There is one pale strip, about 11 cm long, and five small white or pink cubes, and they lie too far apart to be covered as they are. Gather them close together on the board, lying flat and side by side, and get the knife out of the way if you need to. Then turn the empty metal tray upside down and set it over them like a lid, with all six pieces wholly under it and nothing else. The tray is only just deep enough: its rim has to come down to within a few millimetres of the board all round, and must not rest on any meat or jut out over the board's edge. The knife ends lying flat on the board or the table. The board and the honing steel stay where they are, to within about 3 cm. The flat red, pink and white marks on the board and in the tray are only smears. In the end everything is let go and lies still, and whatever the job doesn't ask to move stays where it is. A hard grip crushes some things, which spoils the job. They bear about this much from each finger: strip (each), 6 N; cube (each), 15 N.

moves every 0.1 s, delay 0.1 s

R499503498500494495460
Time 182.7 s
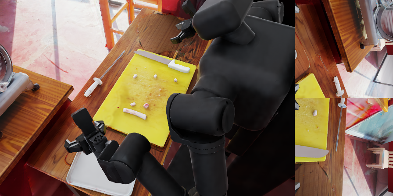C553 R528700490423560523530501595107e624688425 L439696353444557560574503567107e538687286

R498506496500488490460
R497506496501486488460
R497507495501486488460
R497507494500485487470
R498508495500485487482
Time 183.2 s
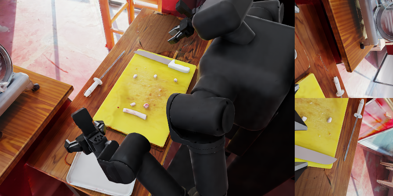C553 R528703487432572509510497600048e628682442 L439696353444557560574503567107e538687286

R498507496501485488494
R498508495500486488500
R498508495500486487500
R497508495501485487500
R496510494501487488500
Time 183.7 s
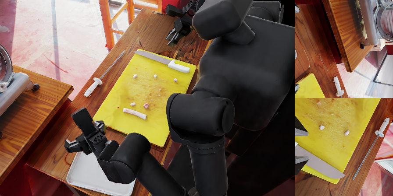C553 R527707484451587492480498598036e625671464 L439696353444557560574503567107e538687286

R496512493500489488500
R493519487500497491500
R489525484501504494500
R487529477500507496500
R491517486500504498500
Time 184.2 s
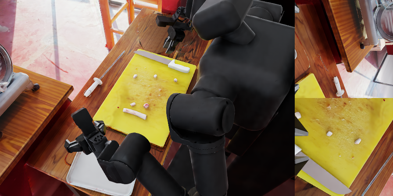C553 R524716479464593492477500597036e617668472 L439696353444557560574503567107e538687286

R492518485499503499500
R495511492501504498500
R494518484499505496500e486481523
R492521485501507495500e481478528
R492516488502508495500e480482524
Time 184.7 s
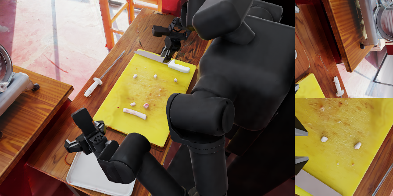C553 R521726472466594492481501598036e611672471 L439696353444557560574503567107e538687286

R492515486502508495500e479492515
R492515487501508496500e480500507
R492514489501506497500e483505500
R494511492500503498500
R496508494500502499500
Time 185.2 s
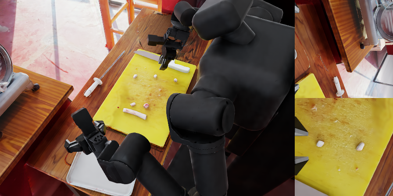C553 R518732467470595497491500600036e605671474 L439696353444557560574503567107e538687286

R497507494
R498506495500502499500e496497504
R499506496e497494507
R499506500
R498505497500501499500
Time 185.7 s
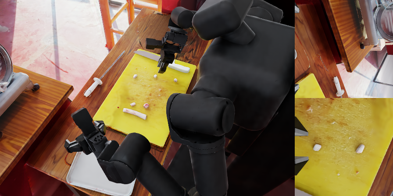C553 R517735464471596498493500600036e603671474 L439696353444557560574503567107e538687286

R498505497
R498503498e498491509
Re500488511
R501500503
hold
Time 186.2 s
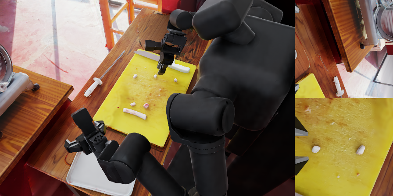C553 R516737463472596499494500600036e602670476 L439696353444557560574503567107e538687286

hold
hold
R499502501
R497504501
R496505501
R496505501e496489510
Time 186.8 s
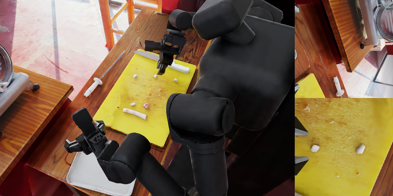C553 R515738464472596499494500600036e601669476 L439696353444557560574503567107e538687286

R496504501e496486513
R498504505
R497505502
R497505502
R496505501e495493506
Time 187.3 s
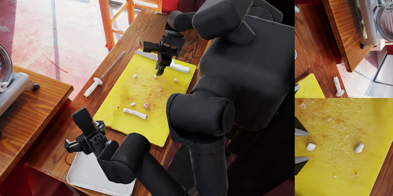C553 R514740465472596499494500600036e600666479 L439696353444557560574503567107e538687286

R496504501e494492507
R497504503
R497504502
R497504501
R498505500
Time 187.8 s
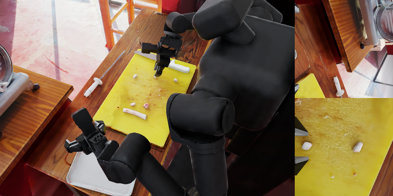C553 R512742465472596499494500600036e598665480 L439696353444557560574503567107e538687286

R498505499e496496503
R498506499e496496504
R499506502
R499506501
R499505500
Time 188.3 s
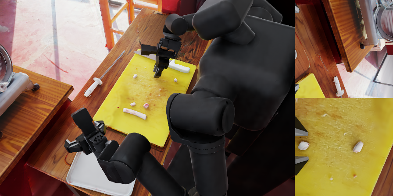C553 R511745465472596499494500600036e597664481 L439696353444557560574503567107e538687286

R498505499
R498505499
R498505499
R499505500
R499505500
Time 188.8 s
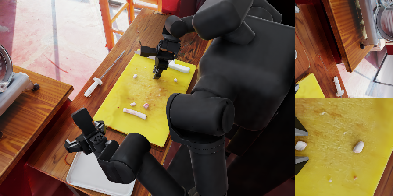C553 R511748465472596499494500600036e596665480 L439696353444557560574503567107e538687286

R500504499
R500504499
R500505499
R501506499
R500500500
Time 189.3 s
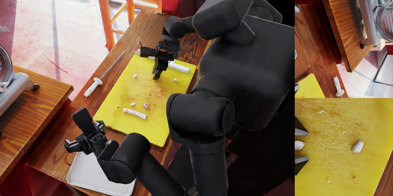C553 R510749465471596499494500600036e596665480 L439696353444557560574503567107e538687286

R500500500
hold
hold
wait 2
R502500499
R503499498
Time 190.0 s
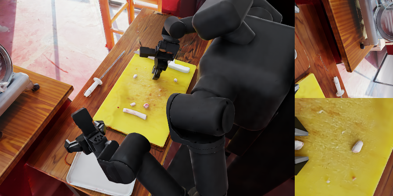C553 R510749465472596499494500600037e595666480 L439696353444557560574503567107e538687286

R503499499500500500472
R501499499500500500472
R501499500500500500481
hold
hold
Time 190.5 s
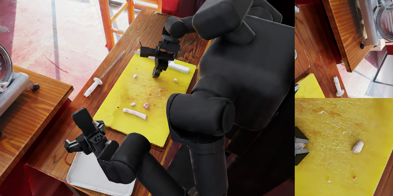C553 R510748465472596499495499600010e596665480 L439696353444557560574503567107e538687286

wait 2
R500482499
R500464500
R495471504
R495488505
R499498501
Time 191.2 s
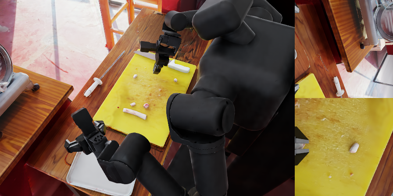C553 R511740465472596498494500600010e596664481 L439696353444557560574503567107e538687286

R499499501
R498499501
R498499502
R499499502
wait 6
R493500486
R486499473
R483500465
R483500467
R484501466
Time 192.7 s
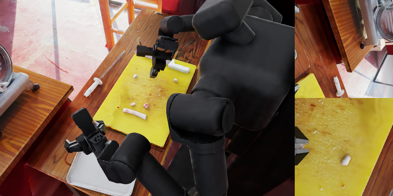C553 R505739455472596499495499600010e590668478 L439696353444557560574503567107e538687286

R484501465e479508492
R485501466e479506493
R484501467
R484501466
R484503466
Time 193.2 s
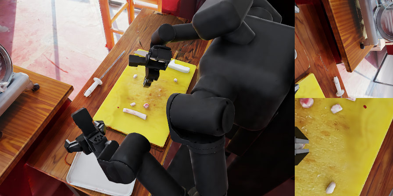C553 R496739437472596499495499600010e579674471 L439696353444557560574503567107e538687286

R485504468
R488504471
R492503479
R496509488
R498513493
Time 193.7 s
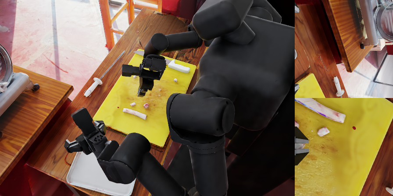C553 R491740426471596499495500600010e572678465 L439696353444557560574503567107e538687286

R500514495e498500499
R501512495e499500500
R501509498
R501508498
R500507496
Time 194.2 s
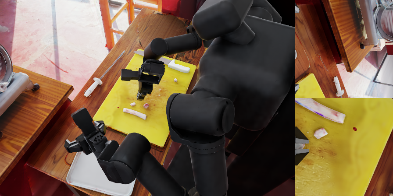C553 R490745425471596499495500600010e571679463 L439696353444557560574503567107e538687286

R501508496
R501508496
R502506497
R502503498499500500516
R502502499500500500516
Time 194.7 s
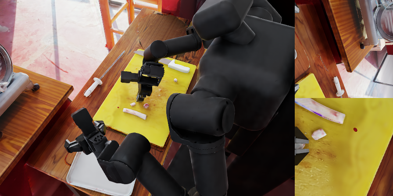C553 R489747424471596498495500600013e570679463 L439696353444557560574503567107e538687286

R502501499500500499512
R501501498
R501501499
hold
hold
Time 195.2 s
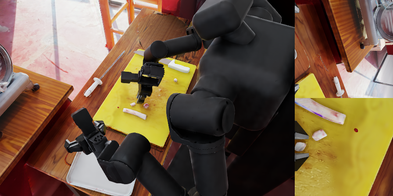C553 R490747423472596498495500600025e571679463 L439696353444557560574503567107e538687286

R501483500
R501466500
R509474509500496502511
R521492518500493502511
R528501521501493500507
R528500519500492500500
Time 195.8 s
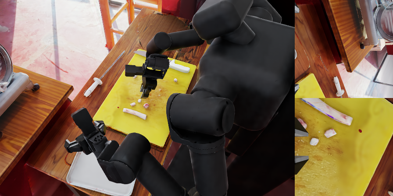C553 R497740429472596496487500599035e577675469 L439696353444557560574503567107e538687286

R529500520500492500500
R528500520501493500500
R529500518500492500500e524477522
R530500519500491500500e526473523
R528500521501492500500
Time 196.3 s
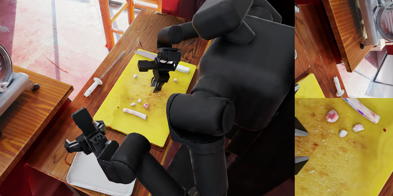C553 R510740437473596492474501597035e588668478 L439696353444557560574503567107e538687286

R528500518501492500500
R530501519501492500500
R530501518500492500500
R530501518500492499500
R530501518500492499500
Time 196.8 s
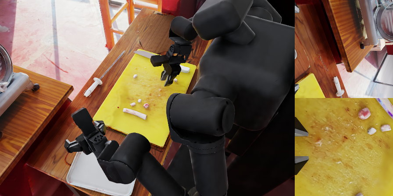C553 R526741449474596488459500591035e603654486 L439696353444557560574503567107e538687286

R527500516500493500500
R518500510500496500500
R515501507500496499500
R514501507500496500500
R514500508500497500500
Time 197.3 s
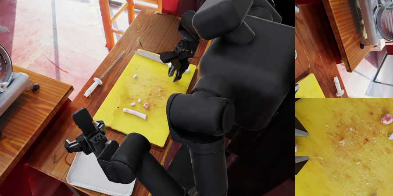C553 R534741455475596487451500587035e611646488 L439696353444557560574503567107e538687286

R512500505500497500500
R510501504
R509501502500498499500
R507501502
R505500502499498500500
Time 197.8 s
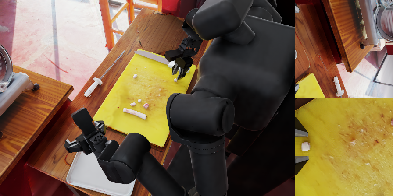C553 R539741458476596486448499585035e615641488 L439696353444557560574503567107e538687286

R505500502
R507501503500499500500
R506501502
R503501500
hold
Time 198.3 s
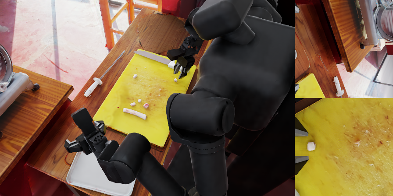C553 R541741459476596485446499584035e616640488 L439696353444557560574503567107e538687286

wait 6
R497507498
R493514496
R492518496
R491518496
R495512498500500499475
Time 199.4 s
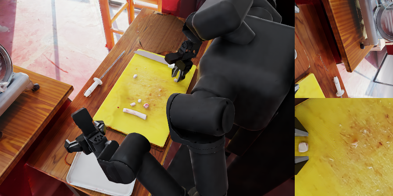C553 R538747457476596485446500584035e614644488 L439696353444557560574503567107e538687286

R499505500500500499475
R501501503500500499482
R501500502500500500495
R500500502
hold
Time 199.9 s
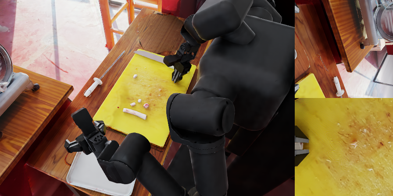C553 R537748457477596484446500584012e613645488 L439696353444557560574503567107e538687286

hold
R500482501
R500464501
R496471501
R496489501
hold
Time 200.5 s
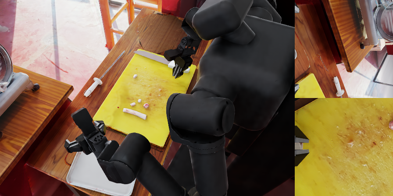C553 R538740457477596485446500584012e613642488 L439696353444557560574503567107e538687286

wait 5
R489499489
R479499478
R471498471
R481498483
R481499485
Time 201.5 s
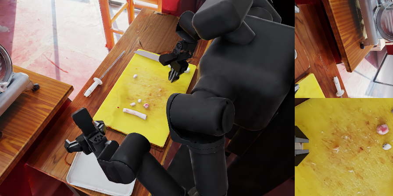C553 R530739448477596484445501584012e605650487 L439696353444557560574503567107e538687286

R478500481
R472499472
R482499485
R482499485
R478500481
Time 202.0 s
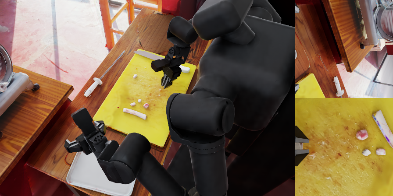C553 R522739439477596485446500584012e595659484 L439696353444557560574503567107e538687286

R472499472
R483500484
R483501484
R481503482
R478503477e469507490
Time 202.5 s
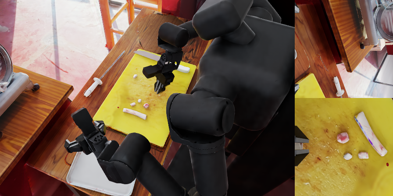C553 R512739430477596485445500584012e585667479 L439696353444557560574503567107e538687286

R484503483e474500495
R489508493
R494512496
R499514497
R499511497e492494503
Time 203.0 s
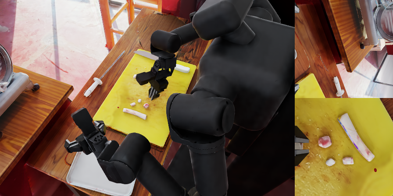C553 R506742423476596484446500584012e576669476 L439696353444557560574503567107e538687286

R499509498e491493504
R498508503
R499507501
R500507499
R499507498
